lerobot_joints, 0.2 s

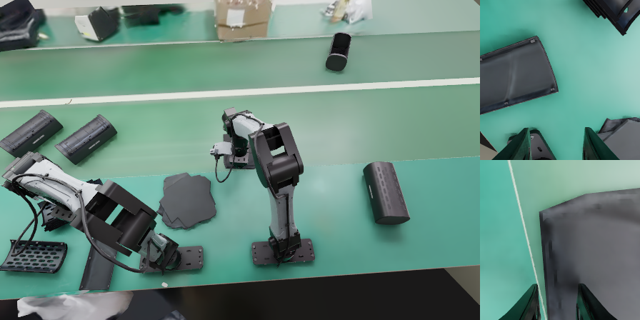R joints 19 113 77 -55 -2 -64, 332 -57 26, -3 3 -100, 99 -12 -3, 28. L joints 60 83 75 -81 0 -9, 118 389 161, 0 0 -100, 94 -35 0, 37. Camera -155 -34 854, 52 -3 -85, -6 -100 0
{"right_j1.pos": 19.1, "right_j2.pos": 113.0, "right_j3.pos": 77.4, "right_j4.pos": -55.2, "right_j5.pos": -2.3, "right_j6.pos": -64.1, "right_grip.pos": 28, "left_j1.pos": 60.4, "left_j2.pos": 83.5, "left_j3.pos": 74.8, "left_j4.pos": -81.5, "left_j5.pos": 0.0, "left_j6.pos": -9.1, "left_grip.pos": 38}

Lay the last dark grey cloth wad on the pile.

{"right_j1.pos": 19.6, "right_j2.pos": 113.1, "right_j3.pos": 75.6, "right_j4.pos": -52.8, "right_j5.pos": -0.1, "right_j6.pos": -62.7, "right_grip.pos": 27, "left_j1.pos": 60.4, "left_j2.pos": 83.5, "left_j3.pos": 74.8, "left_j4.pos": -81.5, "left_j5.pos": 0.0, "left_j6.pos": -9.1, "left_grip.pos": 38}
